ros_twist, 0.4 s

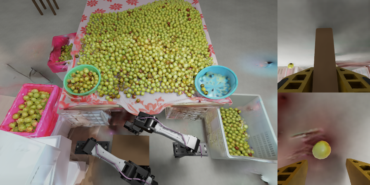R 241 27 43, 44 -9 -89, -19 -98 0, 58. L -71 -23 74, 62 -1 -79, 2 100 0, 28. Camera -137 6 1364, 48 1 -88, 2 -100 -1

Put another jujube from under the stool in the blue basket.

right_twist: {linear: {x: 0.016, y: -0.004, z: -0.046}, angular: {x: 0.01, y: 0.00, z: 0.01}}
right_gripper: {position: 0.057}
left_twist: {linear: {x: 0.000, y: 0.000, z: 0.000}, angular: {x: 0.00, y: 0.00, z: 0.00}}
left_gripper: {position: 0.017}
